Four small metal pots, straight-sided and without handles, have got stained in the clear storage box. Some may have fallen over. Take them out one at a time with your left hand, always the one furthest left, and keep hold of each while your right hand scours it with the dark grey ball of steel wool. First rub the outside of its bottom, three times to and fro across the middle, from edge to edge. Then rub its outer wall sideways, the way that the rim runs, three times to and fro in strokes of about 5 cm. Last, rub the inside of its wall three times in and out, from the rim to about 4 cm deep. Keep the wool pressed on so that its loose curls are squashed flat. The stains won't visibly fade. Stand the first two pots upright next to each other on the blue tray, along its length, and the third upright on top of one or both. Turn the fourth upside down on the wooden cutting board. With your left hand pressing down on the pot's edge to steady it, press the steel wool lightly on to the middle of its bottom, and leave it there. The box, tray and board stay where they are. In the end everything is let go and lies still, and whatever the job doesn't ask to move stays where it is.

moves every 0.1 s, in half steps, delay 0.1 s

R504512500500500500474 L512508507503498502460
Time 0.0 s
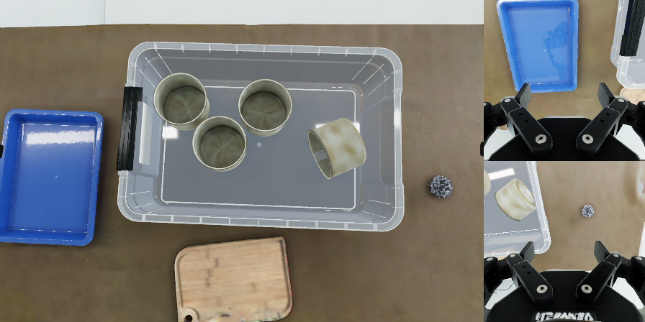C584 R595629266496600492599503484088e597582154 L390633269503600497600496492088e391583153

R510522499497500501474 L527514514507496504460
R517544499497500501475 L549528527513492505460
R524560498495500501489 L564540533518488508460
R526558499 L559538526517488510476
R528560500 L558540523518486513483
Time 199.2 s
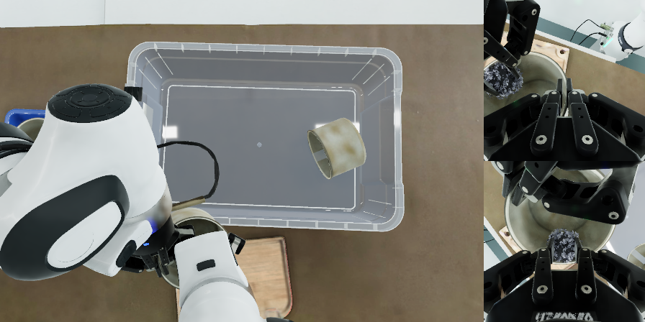C584 R482651224486598513550496586032e584581139 L462644220498582443406480474008e400587162

R505494491491498499490
R503498490491498499490
R503498490491498499490
R503498490491498499490
R502498492491498499490
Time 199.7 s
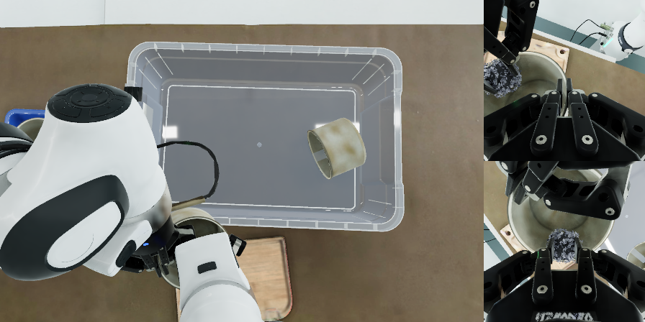C584 R483650224486598512551497586032e584580139 L462644220498582443406480474008e400587162

R504500493494498499490
R501502494
R500504496
R500506496
R500506496
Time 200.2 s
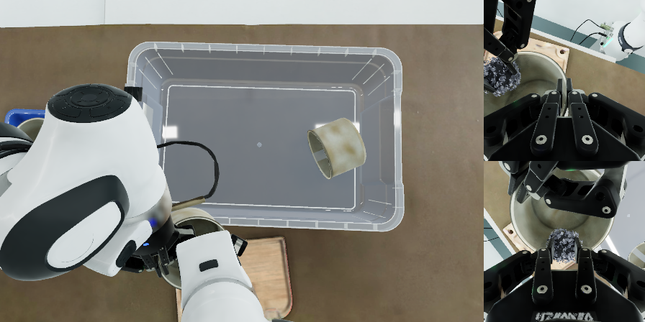C584 R483650224485598510550498586032e584580139 L462644220498582443406480474008e400587162

R500484496
R498460496
R509444489494510499490 L495500501
R514436488492520502490 L487500502500496500493
R522474478489534503490 L470498503503492499493
R528514472488544505490 L456496504505488496493
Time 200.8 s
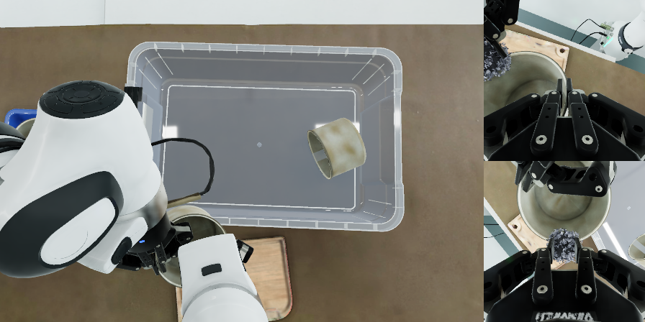C584 R486643221488599507554501584032e585580138 L460644221499582443406480472008e400586162

R523532477491538504490 L459498499505490496493
R525554478494538503490 L447502499504486493493
R524564479494538503490 L439508501505482491493
R521564484495538504490 L438514503505480491493
R520564486496538502490 L432518509508476491493
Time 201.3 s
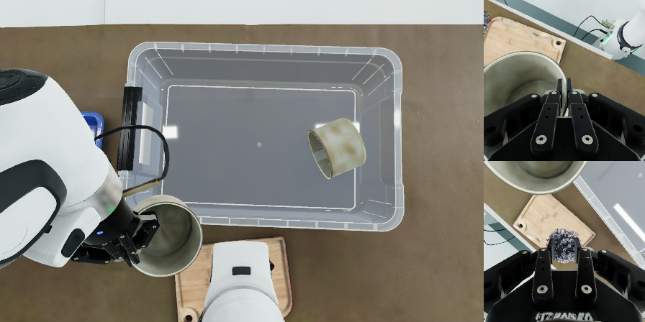C584 R491650216490600500572507569032e587580135 L449642225506584446409482462008e398585157

R519562488498538503490 L430520512508474491493
R516562489498540503490 L427522513509474489493
R510544492500530504490 L450522505506480490493
R510546492500530504490 L451522508506480490493
R508548491500532504490 L449524512504480489493
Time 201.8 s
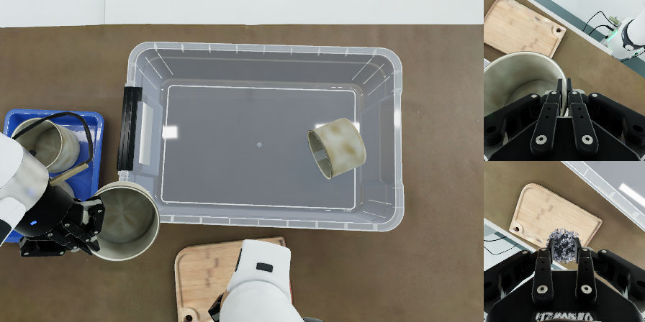C584 R496662212492600496585509552032e588580133 L431642230519586452417488446008e396583149

R511556490499536502490 L440526518504476489493
R506544494501530503490 L455524513504482489493
R507546492501530503490 L454526515503480488493
R505550491501532503490 L451526515503480488493
R509556489499536502490 L442526519504476486493
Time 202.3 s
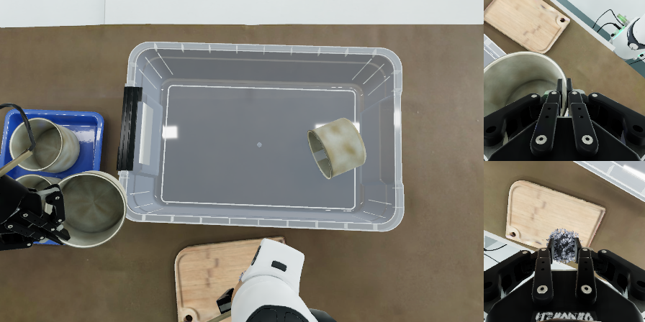C584 R499672210492599492593510535032e588580132 L418644235529585457424493435008e394582148

R504546493502528501490 L459524515504482489493
R504546493502530501490 L455526517503480488493
R504550493502532501490 L453528521503480488493
R505558491500536500490 L444530525502476485493
R500548496502528501490 L460528521501482487493
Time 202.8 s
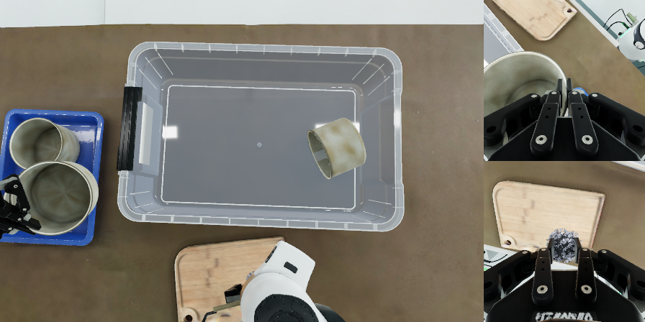C584 R503682207493599489598509517032e588580132 L404646239539584463435498424008e392582148

R500550496500528500490 L457532526499482486493
R498554496500532500490 L456536532497482485493
R498562496498536499490 L446542540497478482493
R494554499499528502490 L461540535496484484493
R491558499497528501490 L459546538497482482493
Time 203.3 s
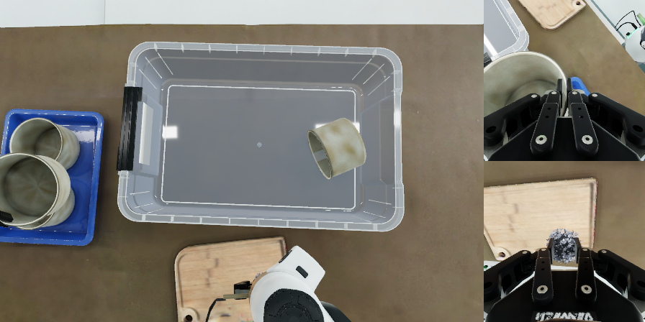C584 R507691204494599488600506499032e587580133 L390648241549582469446501416008e388583150

R487564502497530501490 L457548542495482481493
R487574502497534498490 L447550546495480481493
R484562504498528499490 L462542540496484484493
R481562505497526501490 L466554542497484482493
R480560507497526501490 L470562543495484481493
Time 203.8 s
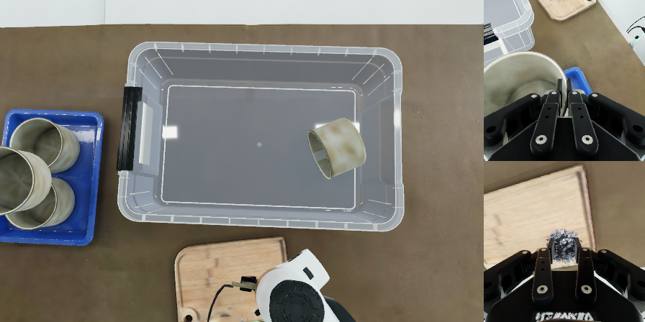C584 R509701202495599485598502483032e586580136 L379655245558577475457503410008e382584155

R480558507498526499490 L474566540495484481493
R477554507498524499490 L481568535494486483493
R474546508498520499490 L492566533496488484493
R475540511500516500490 L503560527496490486493
R477530512502512501490 L510548522498492487493
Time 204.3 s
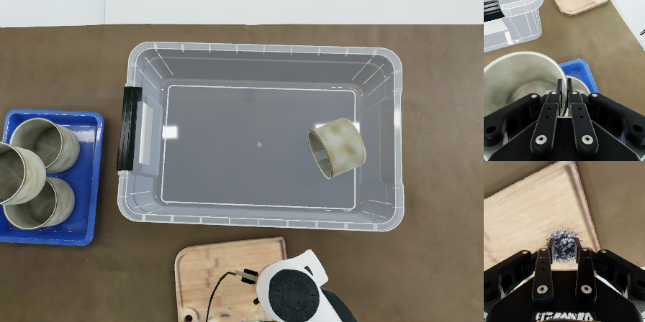C584 R509708201495598482596499471032e584581140 L372664248566572478466503406008e377586159

R476526514503508502490 L513542517497494489493
R476522514503506502490 L515540514499494490493
R477520512503506502490 L516540512499494490493
R477518512503506502490 L518538513499494490493
R477516512503504502490 L519538511499496490493
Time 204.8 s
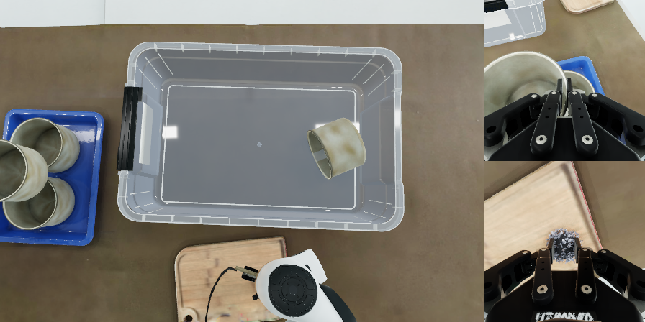C584 R509710201495598481594498467032e583581142 L371668250569570480470502405008e375587161

R477516512505504503490 L519538511498496492493
R477514512505504503490 L519536511498496492493
R477514512505504503490 L519534511498496492493
R483514509 L519530511498498492493
R489510507 L519526511500498493493
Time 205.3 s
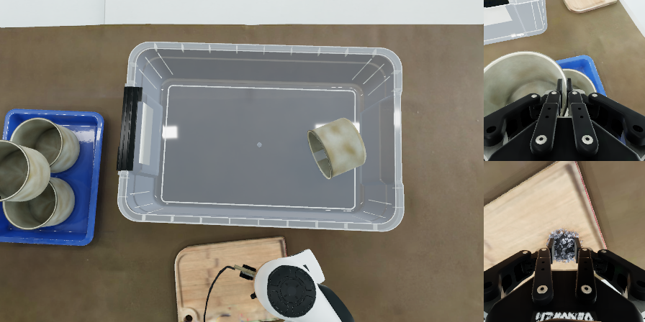C584 R508711202494598483594500465032e583581143 L371671250570569481472502404008e374588162

R494506506 L519524511500498493493
R497506505 L519522511500498493493
R497506505 L520522509500498493493
R498506503 L520522509500500493493
R498506503 L518520508
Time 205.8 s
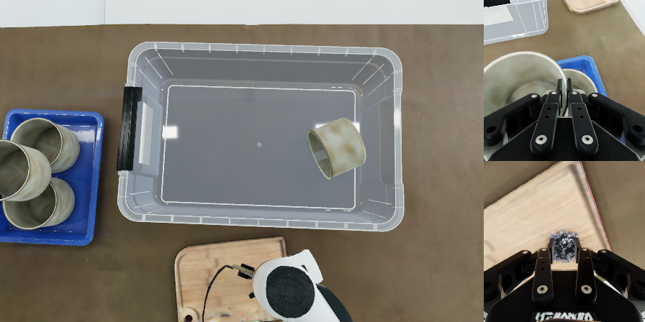C584 R507711203493598484593501464032e582581144 L371671250571568482473502404008e374588163

R498506503 L515516506
R498506503 L510510506
R498506503 L505506503
R498506503 L502504501
R498506503 L500504500
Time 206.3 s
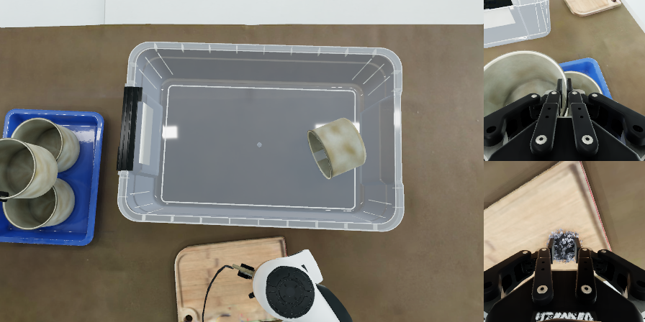C584 R507711203493598484593501464032e582581144 L373673251573566482473503404008e373589164

R498506503 L498504499
R501506503 L498504499
R501506503 L498504499
R501506503 L498504499
R501506503 L498504499
R501506503 L498504499
R501506503 L498504499
R501506503 L498504499
R502504501501498498530 L498502499499500502521
R502502501501498498530 L500500500499500502521
R502502501503498499530 L500500500499500502521
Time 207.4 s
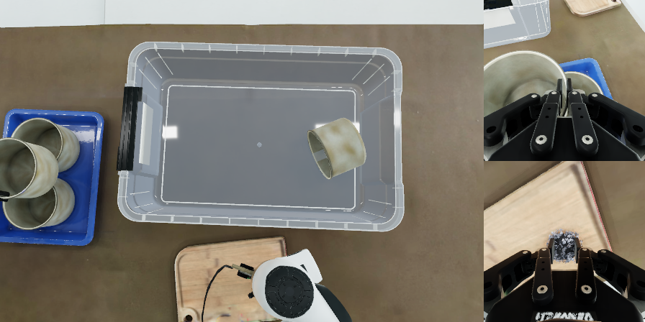C584 R506711203493598484594501465037e582581144 L373674252573566482473503404018e373589164

R500500500503498499525 L498494499499500502510
R504492498507500500513 L492482498
R505486496512500500500 L488470497
R508472486523500500500 L479448499
R513458478533500499500 L468426502
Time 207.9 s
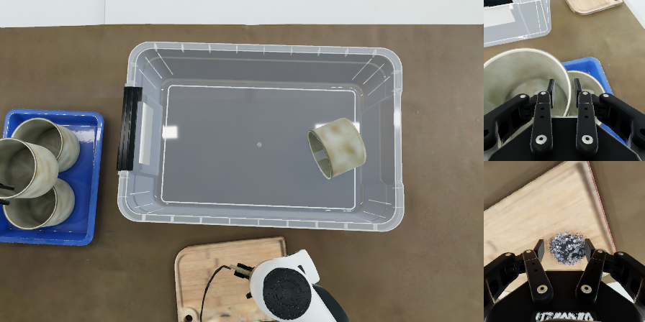C584 R505712203492599486594502465062e582581144 L374675252573566482473503404028e373589165

R518444469542500499500 L492408505499500502507
R527432462548500501500 L520400505497500501507
R533436468539500500500 L554418504497500501506
R539448477532500498500 L582438502
R538458490524500498500 L599452501
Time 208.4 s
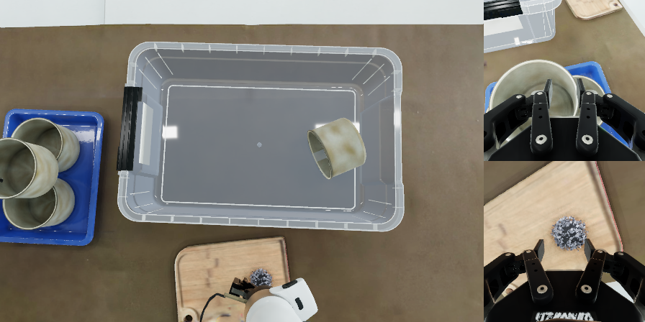C584 R503707198491599505594510466062e585580132 L377665256571568481472502404035e374589164

R532470498517500499500 L581460497
R526478499513500498500 L582470495502496497500
R522480499510500499500 L585474494502494497500
R520480498508500498500 L594476495502492497500
R518480497507502500500 L579476493502492497500
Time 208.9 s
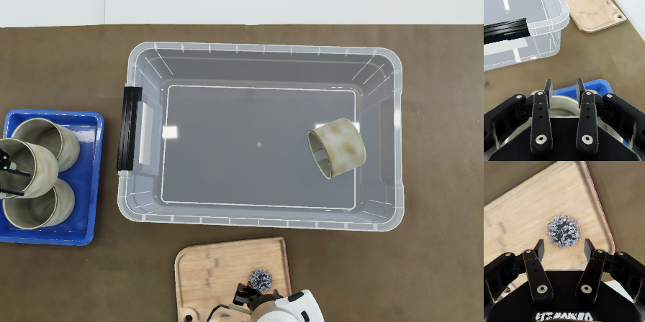C584 R504706198491599510594512467062e587580125 L391664258571567479470502405035e378588163

R518480497507502500500 L581476492501492498500
R514480499507500500500 L584476492501492498500
R509482501 L594476495501494498500
R506486501 L577476492501494498500
R503494502 L579476493500492500500
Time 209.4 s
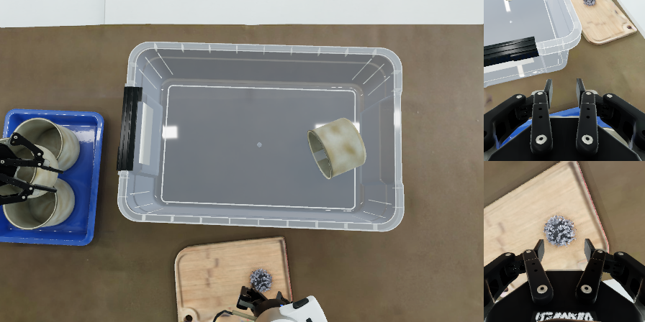C584 R507703197491599513594513467062e589580121 L406665259571567479470501405035e382586162

L582478495498488499500
R498504499 L591478496496488500500
R496506500 L574478493497488498500
R497504498 L577478492493486500500
R494504499 L580478494490484501500
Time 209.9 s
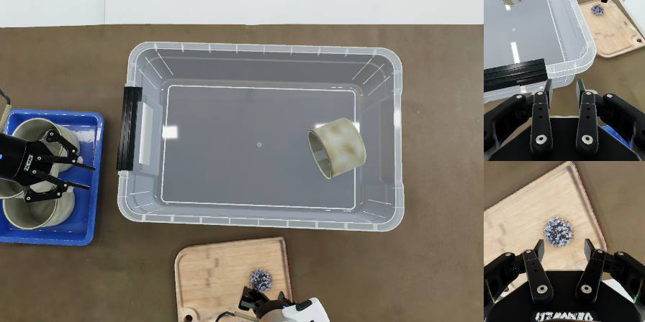C584 R508703197492599514594513467062e590581120 L422666260571567479473497404035e386586161

R494504499 L591480496487482502500
R493504500 L573478494490484501500
R493504500 L575480495490482501500
R493504500 L578480497487480502500
R493504500 L589482499483478501500
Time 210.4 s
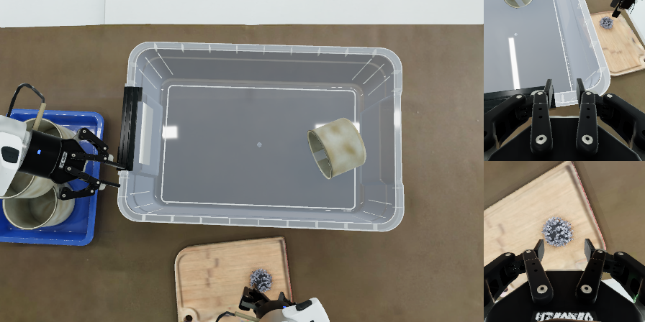C584 R508703197492599514594512467062e590581120 L436667261571568479480490403035e388586161

R493502500 L572480496486482501500
R493502500 L574482500486484501500
R495502501 L577484504484482500500
L588488508481480500500
L574488509485484498500
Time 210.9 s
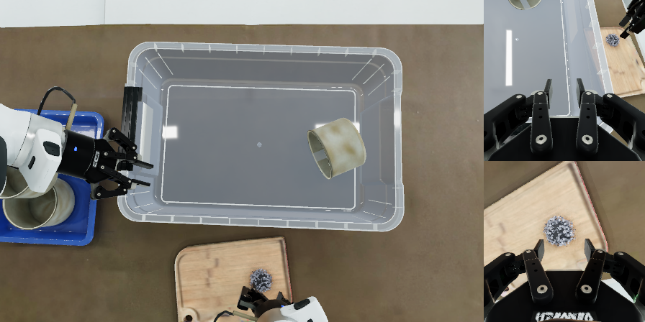C584 R507703197492599513594512467062e589580121 L450668261570568479490480403035e391586162

L579488512485484498500
L582488514485482498500
L594486518482480499500
L578482518485484498500
L581480520483484497500
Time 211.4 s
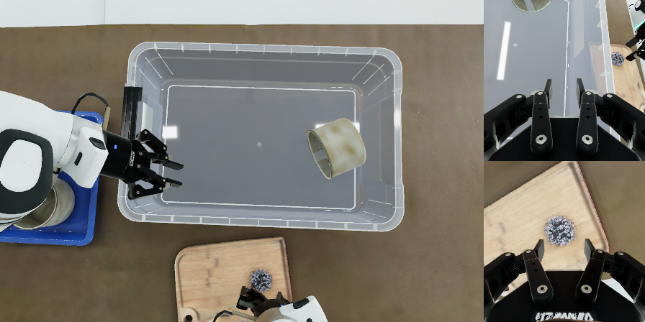C584 R506703197491599513594512467062e589580122 L467671261569569479501469405035e394587165

L584480524483482497500
L592482524480482498500
L577480522483486497500
L580482522483486497500
L584484524482484499500
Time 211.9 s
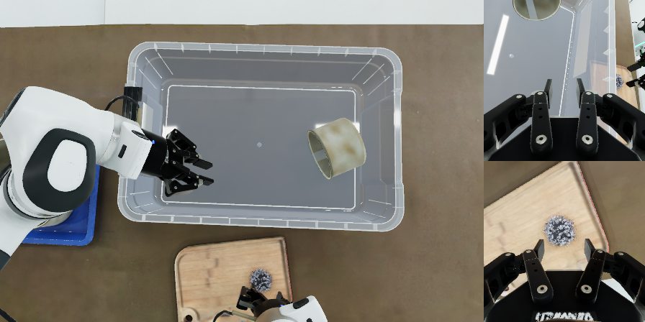C584 R506703197491599513594512467062e589580122 L481673262570568478510460409035e396590170

L592486524481482500500
L575484523484486500500
L577486522486486501500
L578488525485486503500
L587490526481484505500
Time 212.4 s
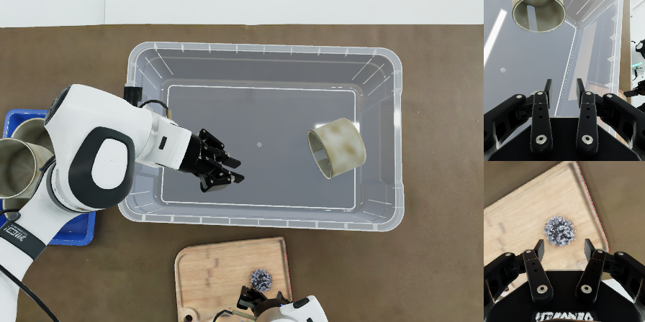C584 R507703197492599513594512467062e589580122 L495674264571567478519451415035e399593175

L569488525486488504500
L573490527485488503500
L574492528484486504500
L585492529483484506500
L571488526486488504500
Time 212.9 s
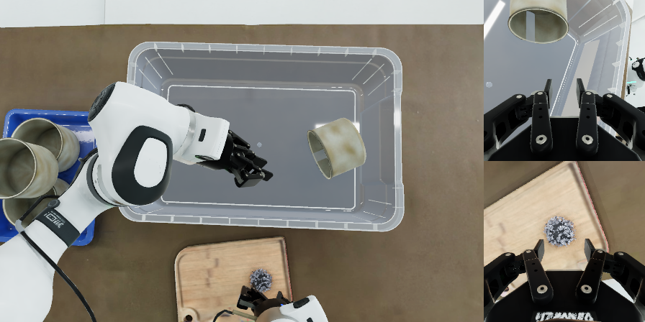C584 R507703197492599513594512467062e589580122 L511677265571567476529442424035e405598182

L574492528486486504500
L576494529484486504500
L582496530483484506500
L566492530486486504500
L562496529489486503500
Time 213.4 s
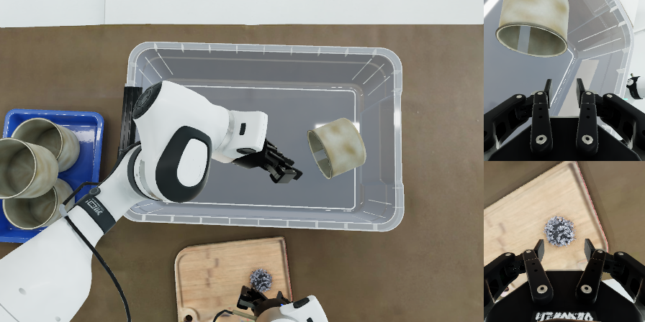C584 R507703197492599513594512467062e589580122 L524680265570567475536436432035e410604187

L552496531489488503500
L545494529491488504500
L539490528491490504500
L532488528494492503500
L524486526496492502500
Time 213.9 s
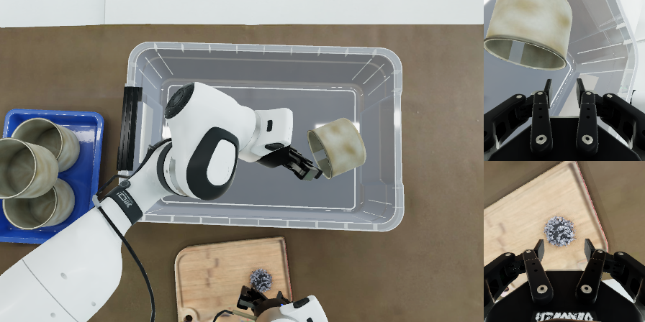C584 R507703197492599513594512467062e589580122 L535684265570566474541432439035e416611191

L518486525496492502500
L515484523496494502500
L513484522496494502500
L512484523499494502500
L510484522499494502500
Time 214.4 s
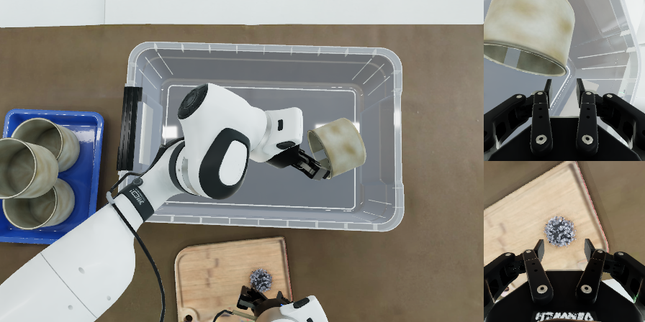C584 R507703197491599513594512467062e589580121 L539687265570566474544431443035e419614193

L507482523
L503478523
L499474525
L497474524
L495472525
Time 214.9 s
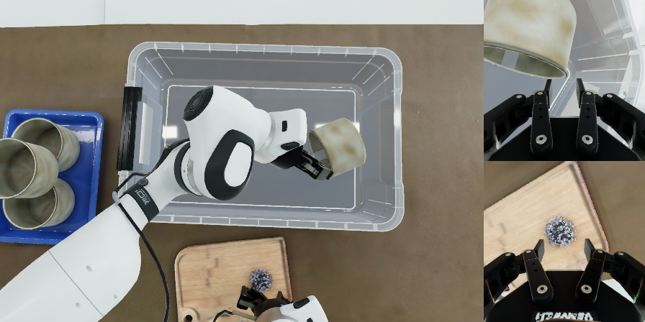C584 R507703198491599513594512467062e589580121 L540688265570566474545430444035e420615193

L496474523
L498476520
L498484511
L499494502
L498500496
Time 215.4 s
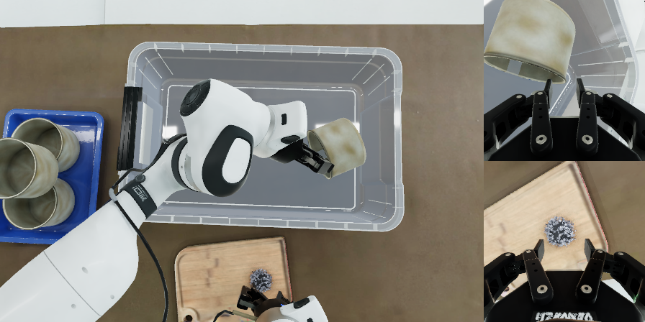C584 R507703197491599513594512467062e589580121 L540685268571567477546431444035e420615193

L498502496
L498502496
hold
hold
hold
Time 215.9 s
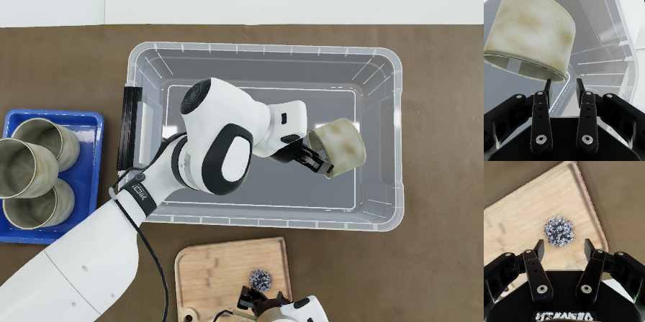C584 R507703197492599513594512467062e589580121 L540685268570567475546431444035e420615193

hold
R499496502494500499500
R498492503488500500500
R495492513475500499500
R488492523465502500500
R478500529456502500500 L509506496
R467514532451502501500 L518514492
R459534527456502504500 L529526490
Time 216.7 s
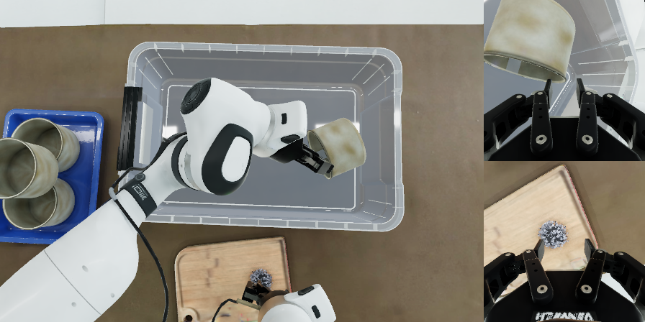C584 R510700200496600500594503466062e588580126 L540685267570567475546431444035e420616193

R457548521464502506500 L537534489
R461552514471502506500 L539536493
R466550506478500506500 L537532501
R470544503483500506500 L529526506
R473538503487500506500 L523518509
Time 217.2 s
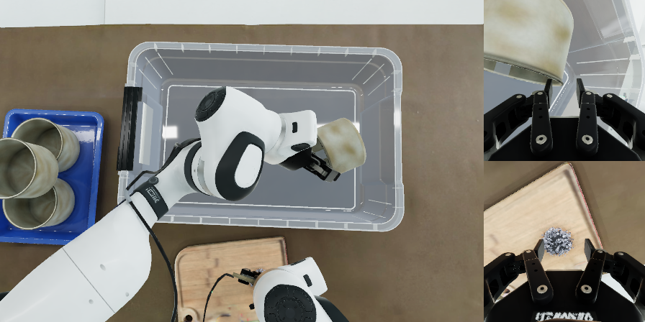C584 R508705202496599488594499466062e584580137 L545690264570567473545431444035e422618194

R474534505490502506500 L520514509
R474536508491502507500 L514510511
R474538508491502507500 L512506512
R475540506491502507500 L512506512
R477538507492502505500 L509504512
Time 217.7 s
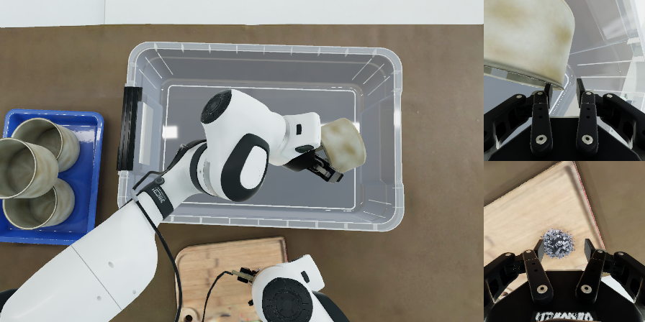C584 R508708202496599487594499466062e583581140 L547692263570566473545430444035e424619194

R478532506492502505500 L510504511
R480528507492502505500 L510506511
R480524507494502506500 L509506508
R480524507494502506500 L506504506
R480524507494502506500 L502502504
